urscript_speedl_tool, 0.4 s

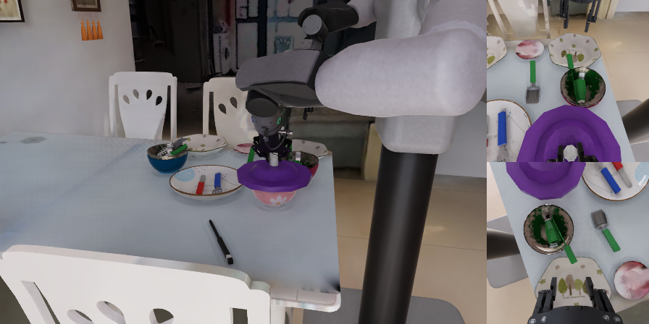R 160 264 1099, -20 93 -32, -85 0 52, 44. L 74 310 848, 16 75 64, 97 -1 -23, 20. Camera 431, 0 36 93, 100 0 0

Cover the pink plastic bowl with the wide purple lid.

speedl(in_tool([0.000, 0.000, 0.000, 0.00, 0.00, 0.00]), a=5) # right
rq_move(92) # right
speedl(in_tool([-0.003, 0.000, 0.003, 0.00, -0.01, 0.00]), a=5) # left
rq_move(105) # left
